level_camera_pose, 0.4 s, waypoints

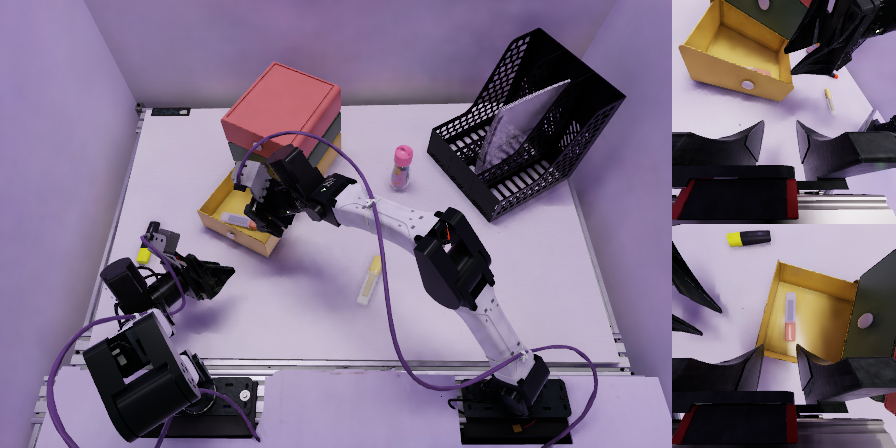R -171 867 525, -77 61 21, 24 -4 97, 51. L -253 889 418, 60 21 77, 74 -50 -44, 50. Camera 972, -1 86 50, 100 1 0
R457717381423561521524496597051 L437722355560521577574450456050

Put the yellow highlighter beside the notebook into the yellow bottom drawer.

R466711376426563525526492596050
